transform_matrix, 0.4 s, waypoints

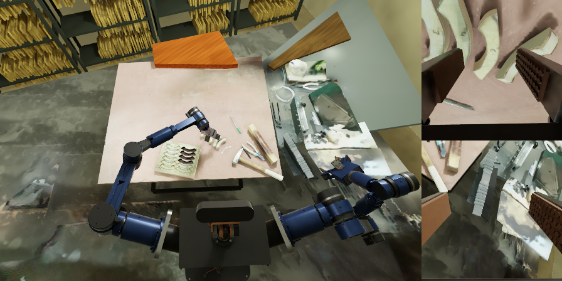R 244 -505 348, 59 -1 -81, 49 -80 36, 74. L 571 13 49, 31 -15 -94, 43 90 0, 53. Camera -123 43 1332, 46 -1 -89, -4 -100 0
right matrix: 0.647 0.488 0.585 0.244 0.607 -0.795 -0.007 -0.505 0.462 0.360 -0.811 0.348; gripper: 0.074
left matrix: -0.850 0.427 0.308 0.571 0.400 0.904 -0.149 0.013 -0.342 -0.003 -0.940 0.049; gripper: 0.053

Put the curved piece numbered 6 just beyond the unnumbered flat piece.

right matrix: 0.647 0.488 0.585 0.244 0.606 -0.795 -0.007 -0.505 0.462 0.360 -0.811 0.348
left matrix: -0.850 0.427 0.308 0.571 0.401 0.904 -0.149 0.013 -0.342 -0.003 -0.940 0.074; gripper: 0.075
